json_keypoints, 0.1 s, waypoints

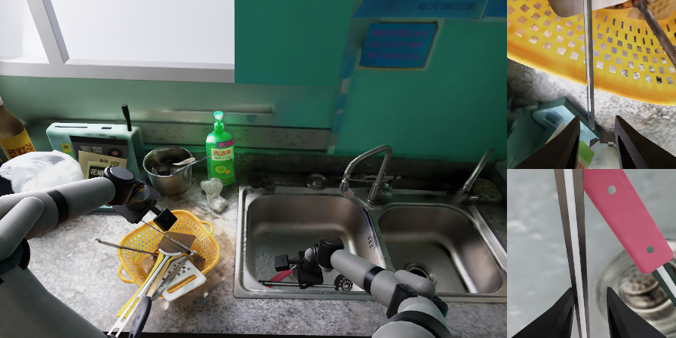R 497 -159 18, 0 14 -99, 100 0 0, 27. L 523 316 279, 25 24 -94, -87 47 -11, 29. Camera -88 23 978, 76 -2 -65, 1 -100 3
{"right": {"points": [497.4, -176.3, 136.9, 473.5, -159.5, 18.1, 520.5, -159.4, 18.0]}, "left": {"points": [493.3, 287.5, 391.9, 502.0, 327.7, 276.6, 544.6, 304.8, 282.1]}}

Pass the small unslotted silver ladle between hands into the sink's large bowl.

{"right": {"points": [497.2, -179.6, 177.0, 472.8, -163.4, 58.2, 520.8, -163.5, 58.0]}, "left": {"points": [500.2, 291.4, 372.0, 522.4, 324.9, 258.5, 539.7, 315.2, 260.8]}}
